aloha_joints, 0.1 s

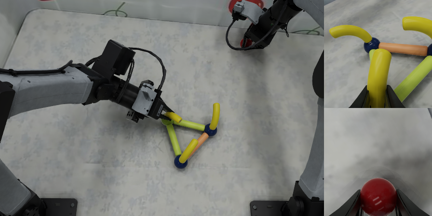R joints 2 133 112 -61 -15 -55, 480 -249 44, 12 27 -96, 85 -53 -4, 35. L joints -33 104 53 -8 57 72, 233 -8 75, -22 -85 -47, -89 38 -26, 16. Camera -20 -1 678, 41 1 -91, 1 -100 -1
[-0.575, 1.820, 0.920, -0.142, 0.997, 1.262, 0.17, 0.033, 2.316, 1.948, -1.065, -0.268, -0.957, 0.35]

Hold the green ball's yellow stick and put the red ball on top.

[-0.581, 1.803, 0.914, -0.135, 0.967, 1.228, 0.01, 0.053, 2.234, 1.941, -1.201, -0.317, -0.822, 0.24]
